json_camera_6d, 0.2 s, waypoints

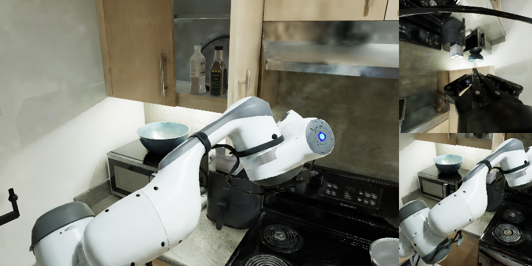R 155 50 893, -21 14 97, -97 7 -22, 0. Camera 965, 0 -94 -35
{"arm": {"position": [0.155, 0.050, 0.893], "rotation": [0.101, 0.988, -0.117, -0.972, 0.073, -0.221], "gripper": 0.000}}

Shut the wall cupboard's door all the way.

{"arm": {"position": [0.148, 0.050, 0.894], "rotation": [0.098, 0.988, -0.121, -0.974, 0.070, -0.213], "gripper": 0.000}}
